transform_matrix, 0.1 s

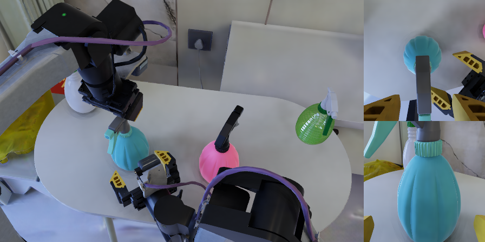R 238 99 77, 83 56 -6, 56 -83 -1, 91. L 292 129 223, 14 -9 -99, -38 -92 3, 45. Camera -107 -22 819, 53 3 -85, 6 -100 0
right matrix: 0.059 0.559 0.827 0.238 0.027 -0.829 0.559 0.099 0.998 -0.010 -0.064 0.077; gripper: 0.091
left matrix: 0.914 -0.382 0.138 0.292 -0.373 -0.924 -0.087 0.129 0.161 0.028 -0.987 0.223; gripper: 0.045

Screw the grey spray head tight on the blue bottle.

right matrix: 0.044 0.551 0.833 0.243 0.035 -0.834 0.550 0.100 0.998 0.005 -0.056 0.079; gripper: 0.092
left matrix: 0.933 -0.357 0.056 0.282 -0.355 -0.934 -0.033 0.139 0.064 0.011 -0.998 0.197
